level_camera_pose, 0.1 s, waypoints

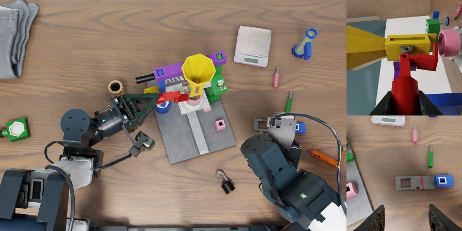R 228 762 212, 18 66 73, 98 -9 -15, 40. L -43 717 287, 87 -2 48, -1 100 7, 22. Camera 925, 0 95 33, 100 0 0
R557691303518566573598491485040 L489679322587498548499600507022

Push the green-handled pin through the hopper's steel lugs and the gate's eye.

R564702309517576562598493481039 L488680324586498551499600505000
